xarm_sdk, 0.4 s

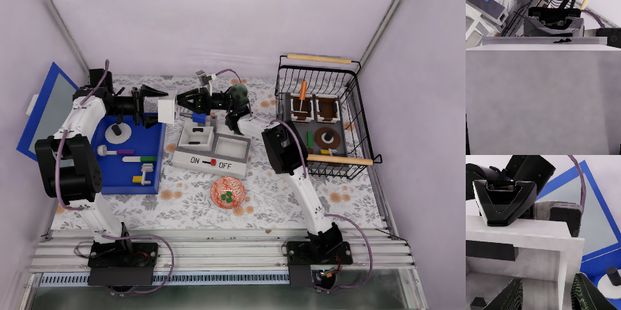R 444 139 229, -13 97 18, 85 21 -49, 29. L 401 189 251, 24 -94 -26, 54 -9 83, 72. Camera -165 8 937, 50 -4 -87, -2 -100 4
right.set_servo_cartesian([443.8, 139.2, 228.8, -69.8, -58.9, -9.6])
right.set_gripper_position(264)
left.set_servo_cartesian([401.2, 188.5, 250.6, 107.1, 29.2, 22.7])
left.set_gripper_position(650)

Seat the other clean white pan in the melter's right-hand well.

right.set_servo_cartesian([449.1, 157.1, 215.5, -71.5, -56.7, -9.9])
right.set_gripper_position(274)
left.set_servo_cartesian([401.5, 189.3, 250.7, 107.5, 29.0, 23.1])
left.set_gripper_position(551)
